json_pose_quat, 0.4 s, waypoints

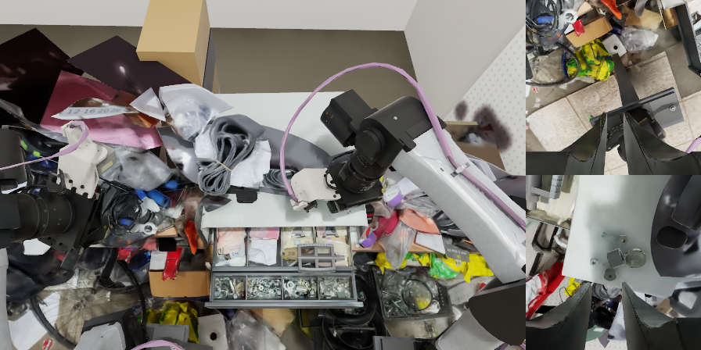R 273 -119 1347, -4 16 -99, 93 36 2, 27. L 160 322 1423, 44 -21 -88, -38 -93 3, 14. Camera -8 46 1953, 47 2 -88, 5 -100 1
{"right": {"position": [0.273, -0.119, 1.347], "rotation": [0.063, -0.562, -0.823, -0.052], "gripper": 0.027}, "left": {"position": [0.160, 0.322, 1.423], "rotation": [0.062, 0.951, -0.182, 0.241], "gripper": 0.014}}

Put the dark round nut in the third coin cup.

{"right": {"position": [0.277, -0.125, 1.345], "rotation": [0.046, -0.555, -0.829, -0.052], "gripper": 0.026}, "left": {"rotation": [0.058, 0.951, -0.183, 0.242], "gripper": 0.013}}
